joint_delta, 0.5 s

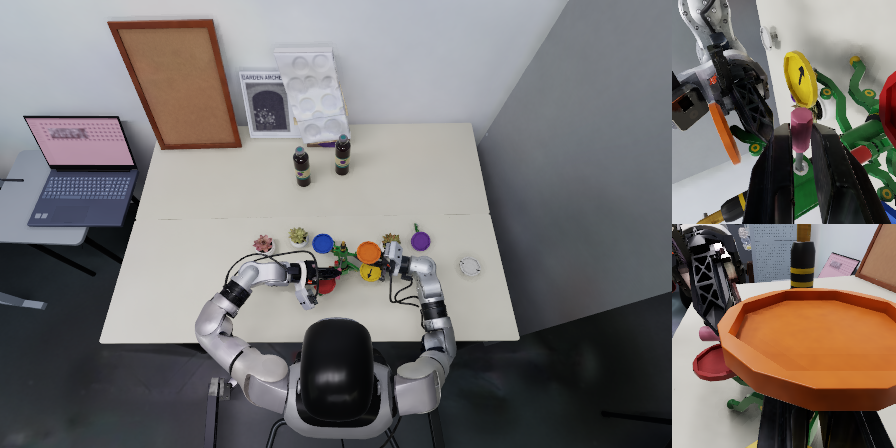R joints -37 -33 11 14 35 8 67, 328 -43 158, 19 98 -2, 98 -19 -1, 6. L joints -59 63 -49 2 31 -50 -13, 276 17 151, 14 -89 -43, 12 45 -89, 10. Camera -9 14 1030, 44 1 -90, 3 -100 1

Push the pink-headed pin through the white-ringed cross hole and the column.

R499500500500500499500494 L480479493541506482501490
